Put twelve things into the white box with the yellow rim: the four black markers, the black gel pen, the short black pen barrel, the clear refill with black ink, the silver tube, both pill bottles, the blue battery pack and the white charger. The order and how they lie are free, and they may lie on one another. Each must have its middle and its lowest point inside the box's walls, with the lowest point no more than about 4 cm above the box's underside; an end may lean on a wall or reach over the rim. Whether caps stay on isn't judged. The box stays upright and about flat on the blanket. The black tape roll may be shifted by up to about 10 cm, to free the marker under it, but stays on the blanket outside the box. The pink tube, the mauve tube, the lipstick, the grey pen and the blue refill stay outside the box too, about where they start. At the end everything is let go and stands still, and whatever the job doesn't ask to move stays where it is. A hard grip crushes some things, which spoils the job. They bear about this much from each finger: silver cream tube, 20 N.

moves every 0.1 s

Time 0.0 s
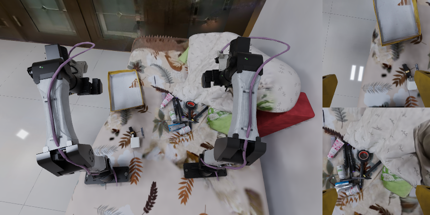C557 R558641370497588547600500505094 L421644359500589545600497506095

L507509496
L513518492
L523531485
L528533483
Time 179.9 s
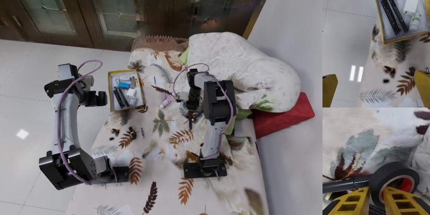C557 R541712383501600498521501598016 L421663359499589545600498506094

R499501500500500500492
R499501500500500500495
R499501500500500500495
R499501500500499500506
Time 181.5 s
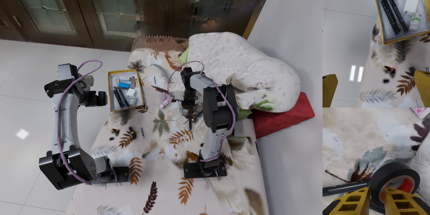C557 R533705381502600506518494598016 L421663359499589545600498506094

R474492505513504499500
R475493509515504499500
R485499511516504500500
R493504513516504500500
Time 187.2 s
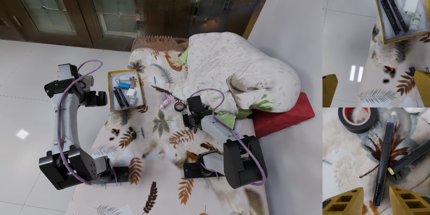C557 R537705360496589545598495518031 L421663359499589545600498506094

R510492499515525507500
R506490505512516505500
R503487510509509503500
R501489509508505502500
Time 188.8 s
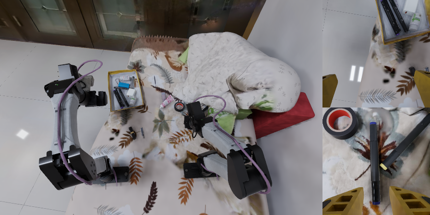C557 R540705359502585553600500496031 L421663359499589545600498506094

R500491505505500500500
R500492505505500500500
R500492505505500500500
R500492504504500500500
R500493504504500500500
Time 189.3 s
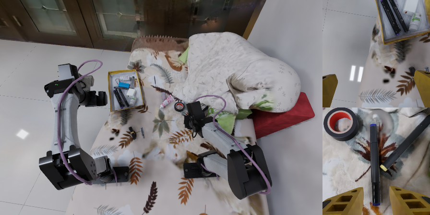C557 R540705359502584554600500496031 L421663359499589545600498506094

R500493504504500500500
R500493503504500500500
R500493504504501500500
R500493503504500500500
R499501506504500500500
R497509509504500501500
R497516508503500500500
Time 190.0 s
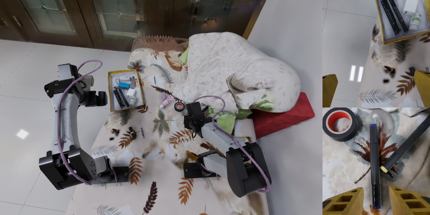C557 R540708359503584554600500495031 L421663359499589545600498506094

R498517507503500500500
R497512508505499501500
R497509509506499502500
R497506508506500502500
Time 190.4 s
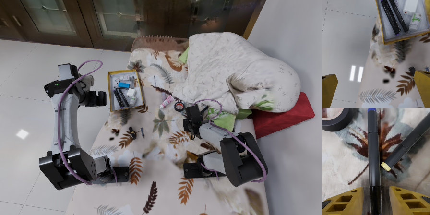C557 R540715359503585553600499496031 L421663359499589545600498506094

R497505507506500501500
R497503507505499501500
R498502507505500501500
R498499506504500501500
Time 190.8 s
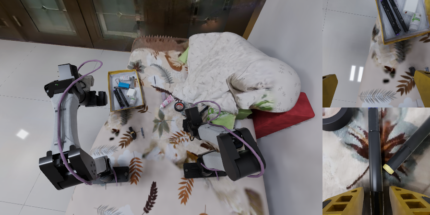C557 R539717360502584555600500496031 L421663359499589545600498506094

R499498503503500501500
hold
hold
hold
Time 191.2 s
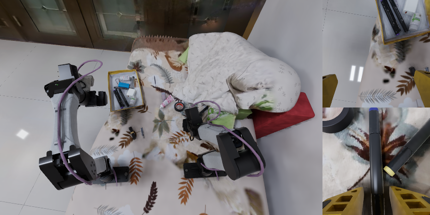C557 R539717361502583556600500496031 L421663359499589545600498506094

hold
R500499501501500500495
R500499500501500500495
R500499500501500500491
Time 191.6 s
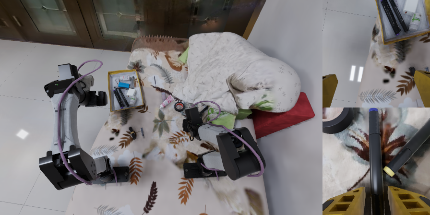C557 R539717361502583556600500495026 L421663359499589545600498506094

R500499500501499500491
R500499500501499500491
R499499500500499500491
R499499500500499500492
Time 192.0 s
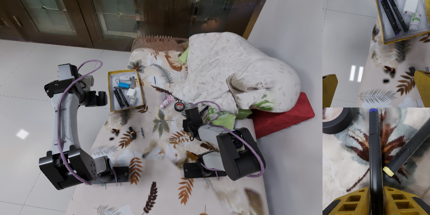C557 R539717361502582557600500495015 L421663359499589545600498506094

R499499500500499500493
R499499500500499500495
R499499500500499500495
R499499500500499500506
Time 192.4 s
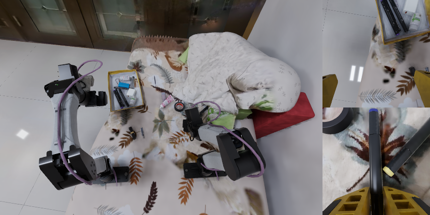C557 R539717361502582557600500495015 L421663359499589545600498506094

hold
hold
hold
hold
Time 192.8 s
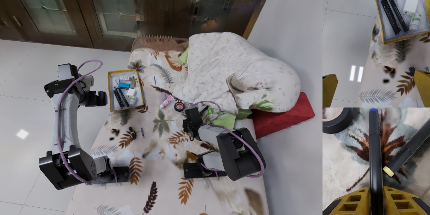C557 R539717361502582557600500496015 L421663359499589545600498506094

R499489501
R499479501
R498461502
R496447505501498501500
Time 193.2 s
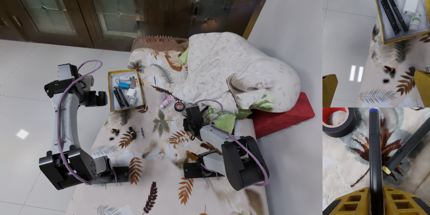C557 R539710361502582558600501496015 L421663359499589545600498506094

R478447509500495500500
R460457509497491499500
R441479511495490498500
R434493515495492498500
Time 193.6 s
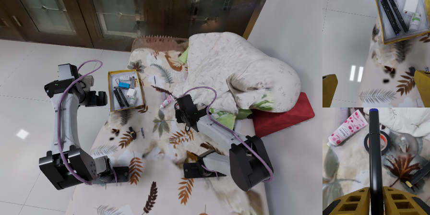C557 R524697365493582557599501511015 L421663359499589545600498506094

R432500520498495498500
R429497526501496499500
R427492531504496501500
R423489534505496503500
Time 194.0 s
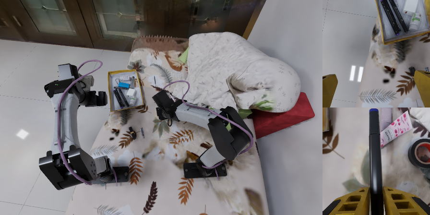C557 R500699370489585551597499523015 L421663359499589545600498506094

R424490533505495503500
R425492532505495503500
R429494529504495502500
R433496526503495501500
